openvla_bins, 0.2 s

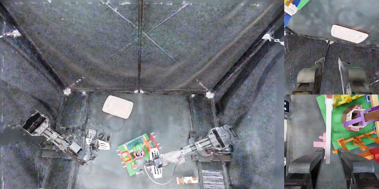R 59 413 989, -22 44 87, -12 -90 42, 22. L -210 236 1011, 35 -43 83, -93 -11 34, 30. Camera 1249, 3 -44 -90

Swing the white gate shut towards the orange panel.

127 125 130 128 125 120 85 128 128 128 128 128 128 119
